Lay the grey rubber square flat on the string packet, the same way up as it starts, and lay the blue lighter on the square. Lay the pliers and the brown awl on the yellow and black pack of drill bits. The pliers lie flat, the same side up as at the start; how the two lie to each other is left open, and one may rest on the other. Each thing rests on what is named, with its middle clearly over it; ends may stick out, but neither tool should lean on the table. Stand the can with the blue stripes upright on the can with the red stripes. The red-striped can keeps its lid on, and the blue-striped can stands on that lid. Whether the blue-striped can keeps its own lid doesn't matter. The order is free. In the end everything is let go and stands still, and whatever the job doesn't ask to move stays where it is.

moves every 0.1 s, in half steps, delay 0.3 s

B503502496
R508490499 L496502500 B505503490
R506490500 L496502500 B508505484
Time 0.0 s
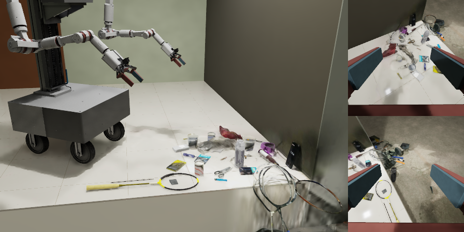C520 R463586587571564470462499407079e324549639 L521601779568568473465498407078e386551838 E500556

R504492499 B509506482
R504492498 B510507479
R506494500 B510508479
R504496500 B511508479
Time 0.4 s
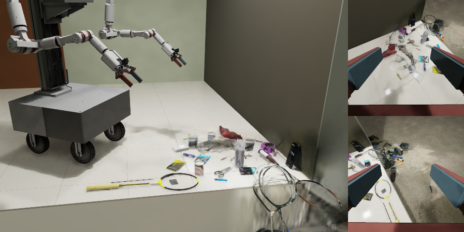C520 R462586586570564469461499408079e323549639 L522602777567568472463498407078e388551838 E500556

B511508479
B511508479
B510508478
B510508478
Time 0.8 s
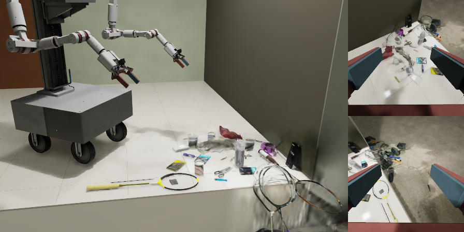C520 R459586581569564466457499410079e322549640 L526602770566568469460498409078e395551836 E500556

B510508478
B510507479
B510507479
B510507479
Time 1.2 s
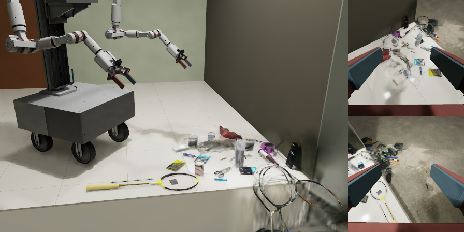C520 R455586577568564464454499411079e321549641 L530602763565568467456498410078e401551834 E500556

B510508479
B511508478
B511508478
B511508478
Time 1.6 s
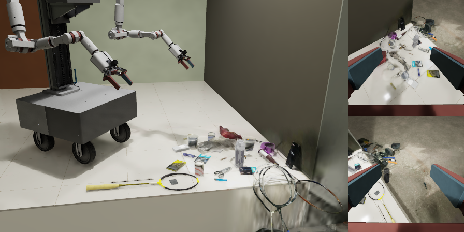C520 R451586572566564461450499413079e320549642 L534602755564568464452498412078e408551832 E500556

B510508479
B510508479
B510508479
B510508479
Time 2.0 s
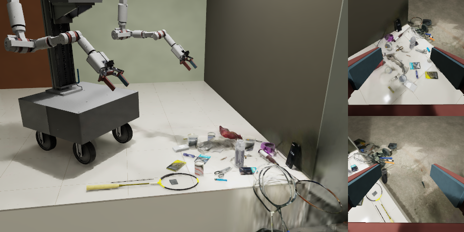C520 R447586568565564458447499415079e319549643 L537602748562568462449498414078e415551829 E500556

B510507479
B510507478
B510507478
B510508478
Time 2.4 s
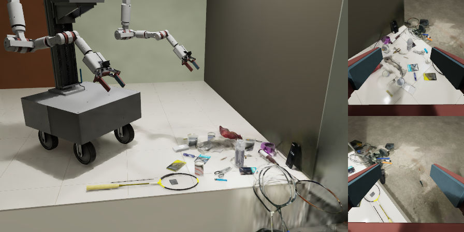C520 R443586565563564456443499418079e318549645 L540602740561568459445498416078e421551827 E500556

B510508479
B510508479
B510508479
B510508479
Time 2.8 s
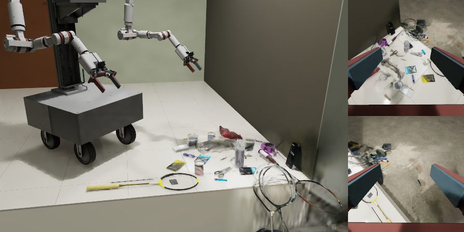C520 R438586561561564453440499420079e317549646 L543602732559568457442498419078e427551823 E500556

B510508479
B510508479
B510508479
B510508478
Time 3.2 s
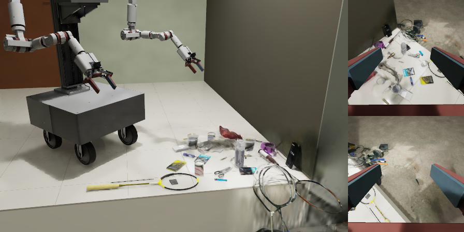C520 R434586557559564451437499422079e316549647 L545602725557568454439498421078e433551820 E500556

B510508478
B510508478
B510507478
B510507479
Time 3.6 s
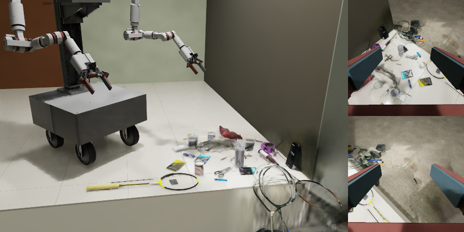C520 R430586554557564448434499425079e315549649 L547602717555568452436498423078e439551817 E500556

B510507479
B510508479
B510508479
B509508479
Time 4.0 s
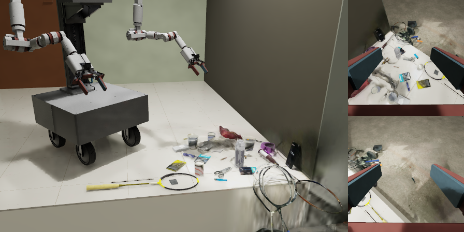C520 R425586551555564446431499428079e314549650 L549602708553568450433498426078e445551813 E500556

B509508479
B509508478
B510508478
B510508479
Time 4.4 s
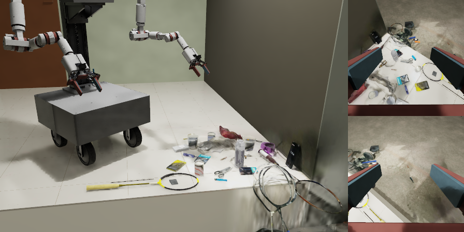C520 R420586548553564444428499431079e313549651 L550602700551568448430498429078e451551809 E500556

B510508479
B510508479
B510508479
B510508478
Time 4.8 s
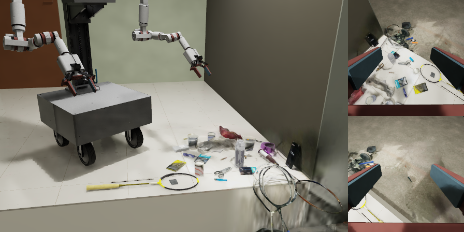C520 R415586545550564442425499434079e312549653 L551602692549568446427498432078e456551805 E500556

B510508478
B510508478
B509508479
B509508479
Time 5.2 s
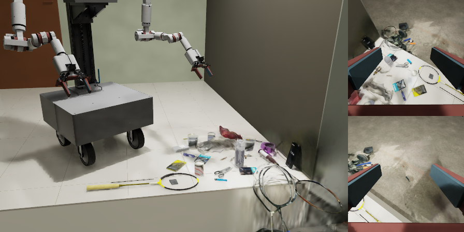C520 R410586542548564440423499437079e312549654 L552602684547568444424498435078e461551800 E500556

B509508479
B510508479
B510508479
B510507479
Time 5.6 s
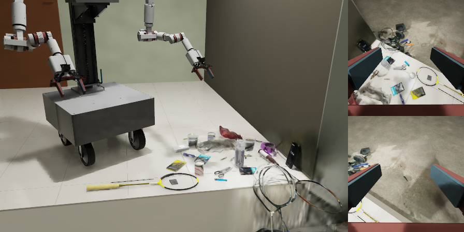C520 R404586540546564438420499440079e311549656 L552602676544568442422498438078e467551796 E500556

B510507478
B509507478
B510508478
B510508479
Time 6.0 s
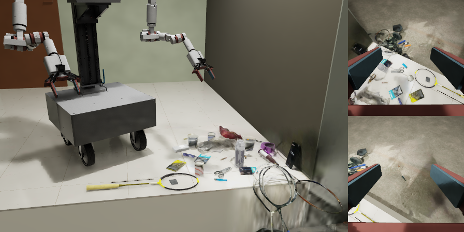C520 R399586538543564436418499443079e310549657 L552602668542568440419498441078e472551791 E500556

B510508479
B510508479
B510508479
B509507478
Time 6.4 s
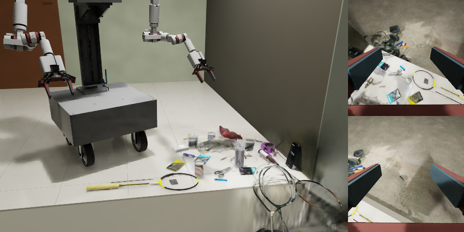C520 R393586536540564435415499447079e310549659 L552602660540568439417498444078e476551786 E500556

B510507478
B510507479
B510507479
B510507479
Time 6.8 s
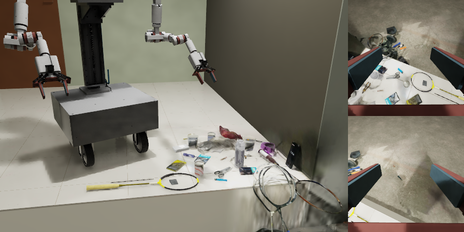C520 R388586535538564433413499450079e310549661 L551602652537568437415498448078e481551781 E500556

B510507479
B510507479
B511507479
B511506478
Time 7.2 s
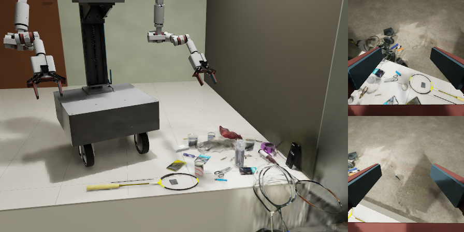C520 R383586533535564431411499453079e309549663 L550602644535568436413498451078e485551776 E500556

B511506478
B511506478
B511506479
B508504485
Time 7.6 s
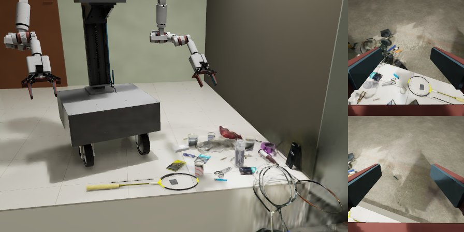C520 R377586532532564430410499457079e309549664 L549602636532568434411498455078e489551770 E500556

B506502490
B503501495
hold
hold
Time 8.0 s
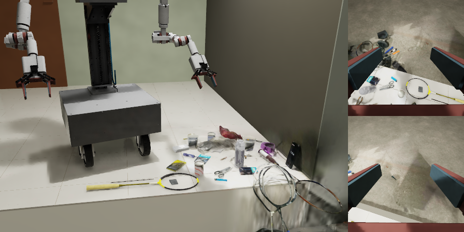C520 R372586531530564429408499461079e309549666 L548602628529568433409498458078e493551765 E500556

hold
L492506494501502503500e500500496
L468528479504504506500e505500483
L439552460506506511500e510498467
L408574445508510517500e514498452
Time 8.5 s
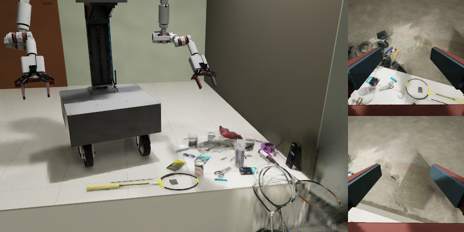C520 R371586531529564429408499461079e309549666 L547602627529569433409498459078e494551763 E500556

L390590441512514518500e518494438
L380600446518514519500e521490426
L379602456521514518500e522486418
L389602469522514514500e523482416
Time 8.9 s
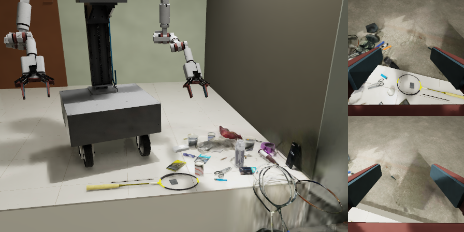C520 R371586531529564429408499461079e309549666 L532615619518575436407491464078e496551756 E500556

L408600486524510510500e521476416
L433592499524508504500e521472417
L462584512524506500500e519470421
L490570518523504497500e518468427
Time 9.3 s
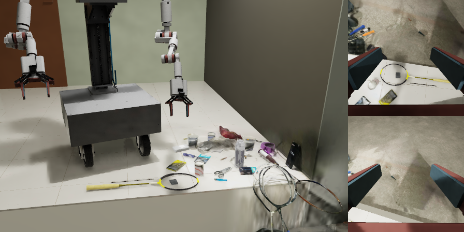C520 R371586531529564429408499461079e309549666 L508638612502585448406484470078e501547740 E500556

L511556520520502494500e515470435
L523540517517500492500e512472448
L524526515512498492500e508480462
L517512507506498496500e505488478
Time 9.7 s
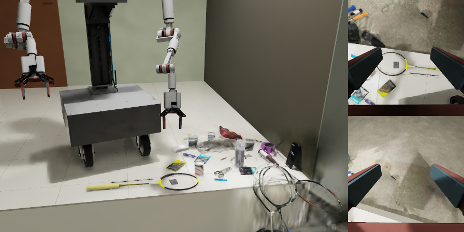C520 R371586531529564429408499461079e309549666 L501655615501593464405490471078e504542724 E500556

L507504503e503496493
hold
hold
hold
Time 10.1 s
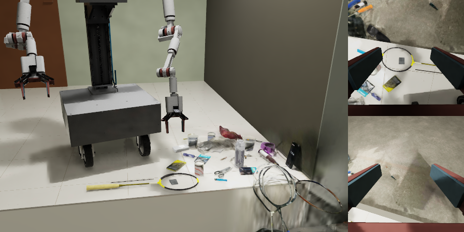C520 R371586531529564429408499461079e309549666 L505660618505596471405495469078e506538717 E500556

hold
L500512500504500500500
L500526500508500501500
L498526495510500502500
L499524497510500502500
L498522495508500501500
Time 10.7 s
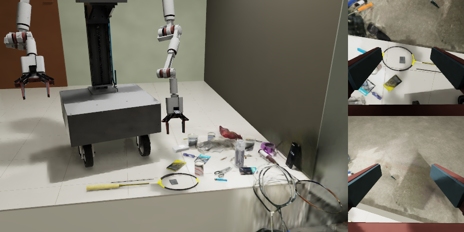C520 R371586531529564429408499461079e309549666 L505663618504596473405496469078e504536714 E500556

L499524497511498500500
L499524497508498501500
L497524497506500501500e477488447
R497494501 L499522493508500501500
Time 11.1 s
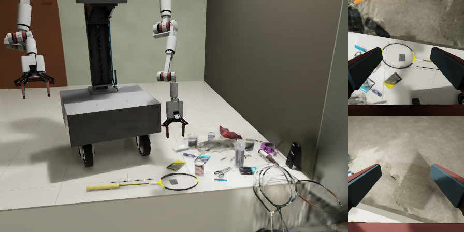C520 R371585532529564429408499461079e309550666 L505668618503598480405497469078e498530700 E500556

R498492499 L500532496510500502500
R500492500 L502530501508500501500
R500490500 L501522498508500501500
R499488502 L502522496508500501500
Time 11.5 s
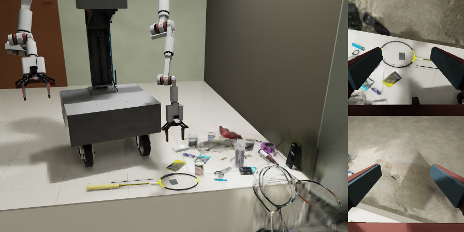C520 R372587532530564429408499460079e309558665 L504672618502599485405497468078e495530692 E500556

R499484502 L500526496508500501500
R500484500 L501526498508500501500
R499484502 L501526498509500500500
R499484502 L502528496509500500500
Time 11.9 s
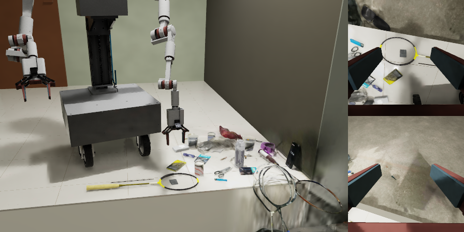C520 R372588531530564429408499460079e310566662 L505677618501600492405499468078e496537689 E500556

R499482502 L498530499506500502500
R499482502 L500522496508500501500
R499482502 L502522496510500502500
R500482500 L500528496510500502500
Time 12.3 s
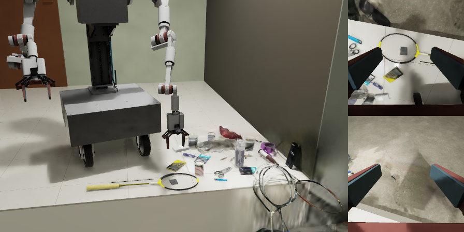C520 R372588531530564429408499460079e312575658 L505683619501600498405500468078e496544687 E500556

R499482502 L502530501
R499482502 L501522498508500501500
R499482502 L500516496508500501500
R499482502 L501522494508500501500
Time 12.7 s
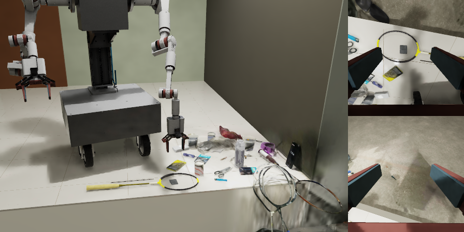C520 R372588531530564429408499460079e313583654 L505687619500600503405501468078e497551685 E500556

R497482501 L500528500
R499482502 L501520498506500501500
R499482502 L500520496509500500500
R500482500 L499526497
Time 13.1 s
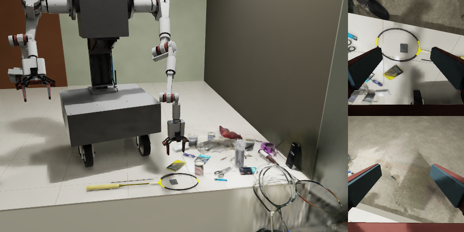C520 R372588531530564429408499460079e315591648 L505691619499600508405502468078e497557682 E500556

R500482500 L501522498508500501500
R499482502 L501520498510500502500
R499482502 L501524494510500502500
R499482502 L501526498504500502500
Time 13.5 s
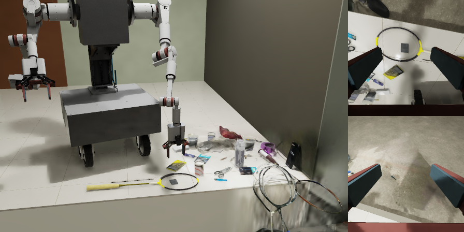C520 R372588531530564429408499460079e317598642 L505695619499599513405503468078e497564680 E500556

R499482502 L502518496508500501500
R499482502 L500508496506500501500
R499482502 L500512496506500501500
R499482502 L501518498506500501500
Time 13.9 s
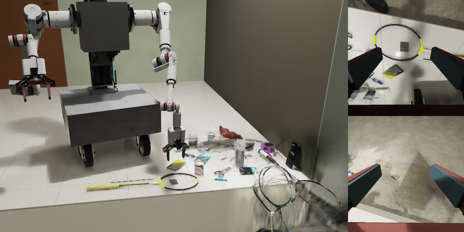C520 R372588531530564429408498460079e320604636 L505699620498598517405504468078e498571679 E500556

R500482500 L501520498506502501500
R500482500 L499520497
R499482502 L499518497504500502500
R499482502 L501514498504500502500
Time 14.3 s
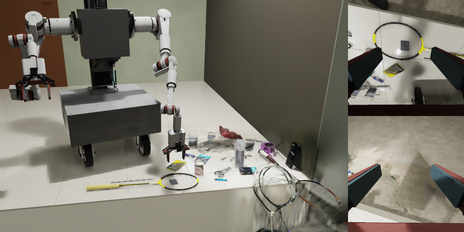C520 R372588531530564429408498461079e323608630 L505701619498598522405505469078e498577677 E500556

R499482502 L501514498504500500500e509532495
R499482502 L499512497e506528496
R499484502 L503512497502500501500
R499484502 L500510500504500502500
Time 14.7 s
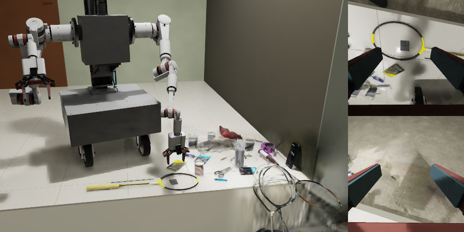C520 R372588531530564429408499461079e325612624 L504704619497597525405505469078e498583675 E500556

R500486500 L499514497504500500500
R500488500 L500512500
R500488500 L501512498502500501500
R499486502 L500510500504500502500
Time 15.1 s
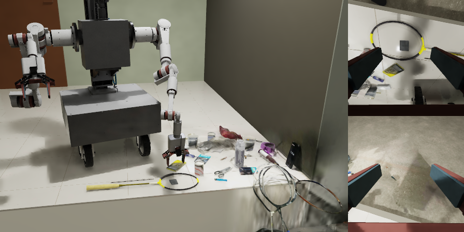C520 R372586531530563429408499461079e327614620 L504705619497596527405505469078e499587674 E500556

R500488500 L498512499
R500490500 L499512497502500501500
R499488502 L500510500504500500500
R500490500 L500508500
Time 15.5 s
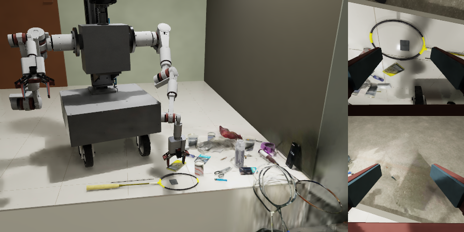C520 R372586531530563429408499461079e329615615 L505707619496596529405505469078e499591673 E500556

R500490500 L501504498
R499488502
R499488502
R500492500
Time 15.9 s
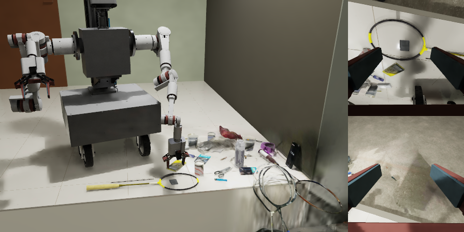C520 R371586531530563428408499461079e330617613 L504709619496595531405506470078e498594672 E500556

R500496500
hold
hold
hold
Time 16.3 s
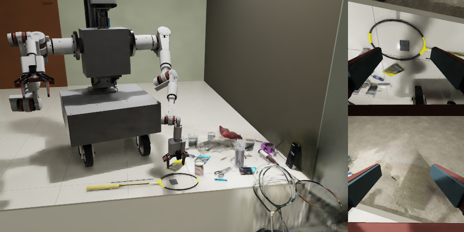C520 R371585531530563429408499461079e330616612 L504709619496595531405506470078e499595673 E500556

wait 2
L500506500e503506503
L500516500497502501500e509520510
L500530500496502500500e515538520
L502544505494502498500e519550528
L499552506492502499500e528566541
L501558513489504500500e536580553
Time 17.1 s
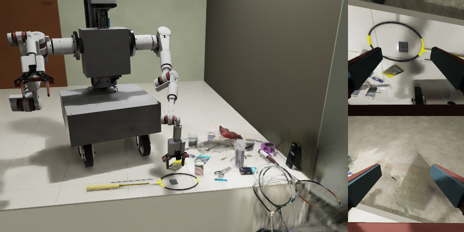C520 R371585531530563429408499461079e330615612 L504710618496596529405505471078e500597674 E500556

L503560519488504497500e536586563
L500560524488502497500e531584570
L498556530486502498500e529584578
L497548536484502497500e533584590
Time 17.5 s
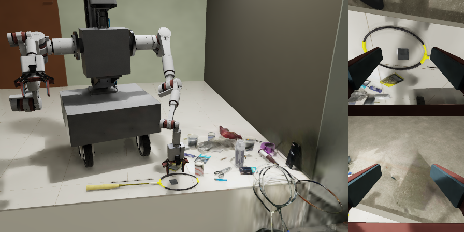C520 R371585531530563429408499461079e330615612 L504720619498597522404504472078e506611683 E500556

L497540542486500498500e529576593
L494532543485500500500e524566591
L494522543485500500500e523558593
L494514545486500498500e519550587
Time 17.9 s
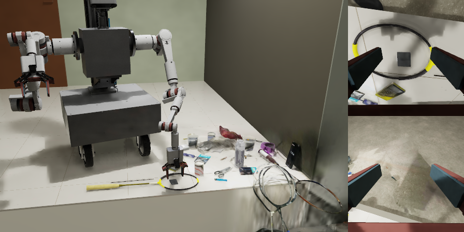C520 R371585531530563429408499461079e330615612 L504730624501599511404504473078e512628700 E500556

L493506541487500499500e517540577
L493502536491500500500e512528564
L495500526494498499500e508520547
L497500516e505512528
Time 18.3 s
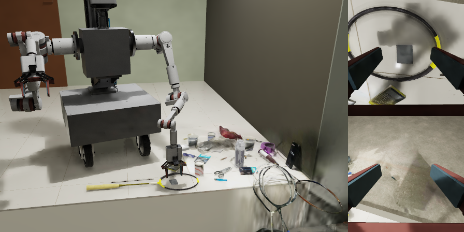C520 R371585531530563429408499461079e330615612 L503734632501600500404501473078e516639717 E500556

L499502506e503506512
hold
hold
hold
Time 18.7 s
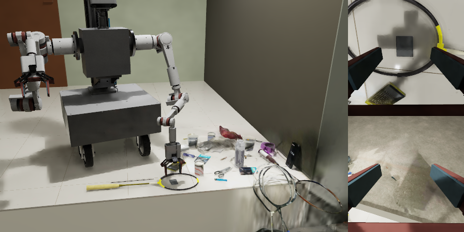C520 R371585531530563429408499461079e330615612 L502733637502600496404500472078e518643726 E500556

hold
L502510501498500499479
L504520502497500501479
L503524503499500502485
L503524503
L503524503
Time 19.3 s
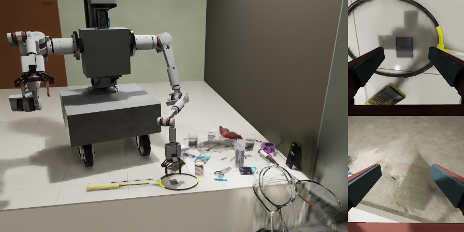C520 R371585531530563429408499461079e330615612 L502734636502600494404500472066e518643726 E500556

L503524503
L501522503
L500520500
L500516500
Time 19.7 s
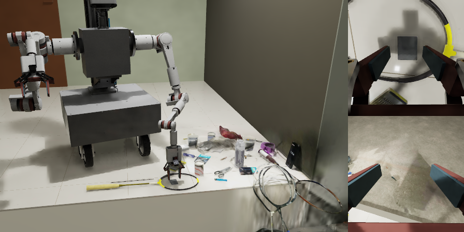C520 R371585531530563429408499461079e330615612 L503739637501600494404500472057e517643727 E500556

L500512500
L500506500500500500467
L500502500500500500467
L500502500500500500477
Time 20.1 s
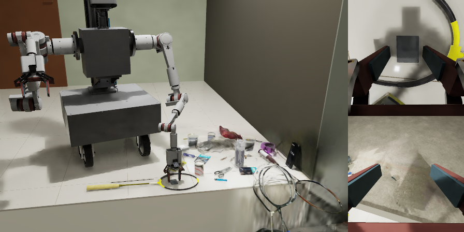C520 R371585531530563429408499461079e330615612 L503743638501600495404500472057e516643726 E500556

L500502500500500500488
L500502500500500500488
L500502500500500500488
L500492500
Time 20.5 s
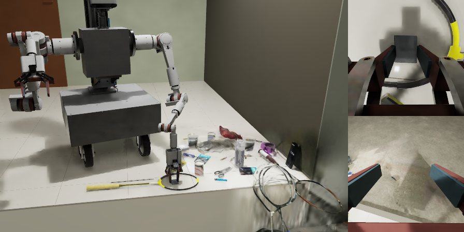C520 R371585531530563429408499461079e330615612 L503743637501600494404500471037e516643726 E500556

L500484500
L500478500
L500474500
L500478500
L501480498
